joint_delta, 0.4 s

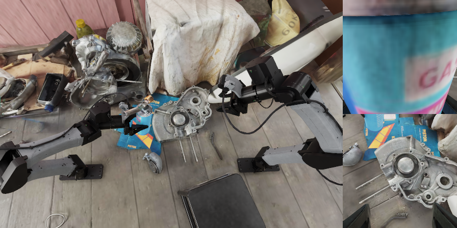R joints 44 76 103 -78 -19 -21, 173 -190 347, 19 64 -75, 95 -30 -2, 61. L joints -46 67 33 15 32 6, 182 115 193, 17 -94 -29, -98 -20 8, 66. Camera -156 15 936, 44 -3 -90, -4 -100 1

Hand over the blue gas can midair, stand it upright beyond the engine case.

R608584587482395377498 L356774741481693566460
